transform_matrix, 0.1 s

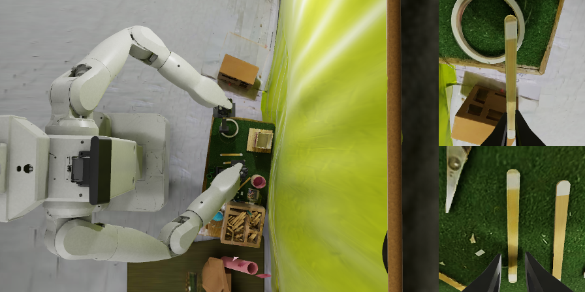R 551 -28 17, 1 0 -100, -3 100 0, 22. L 477 252 101, 0 0 -100, -100 -2 0, 8. Base. Camera 444 46 1999, 1 2 -100, 100 2 1
right matrix: -1.000 -0.027 0.005 0.551 -0.027 1.000 -0.003 -0.028 -0.005 -0.004 -1.000 0.017; gripper: 0.022
left matrix: 0.021 -1.000 0.000 0.477 -1.000 -0.021 -0.005 0.252 0.005 0.000 -1.000 0.101; gripper: 0.008
base: 0.000 0.000 0.000

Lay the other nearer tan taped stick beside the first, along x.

right matrix: -1.000 -0.030 0.005 0.551 -0.030 1.000 -0.007 -0.027 -0.005 -0.007 -1.000 0.017; gripper: 0.024
left matrix: 0.022 -1.000 0.001 0.477 -1.000 -0.022 -0.004 0.253 0.004 -0.001 -1.000 0.101; gripper: 0.007
